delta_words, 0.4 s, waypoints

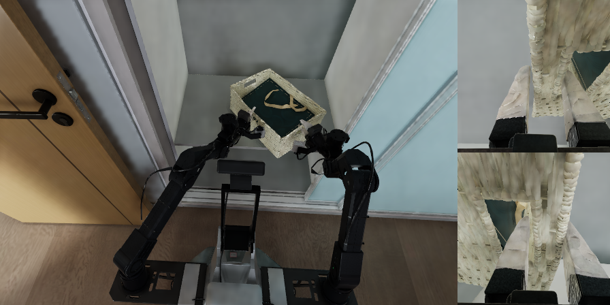R 306 814 664, -44 12 89, -6 -99 11, 24. L 106 820 740, 55 4 84, -2 100 -4, 23. Camera 1478, 1 84 54, 100 -1 0

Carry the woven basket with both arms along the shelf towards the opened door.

R right 4 down 20 tipnear 2 cw 1 tipright 1 close 24 L right 2 down 18 near 2 tipnear 1 cw 1 tipleft 1 close 23
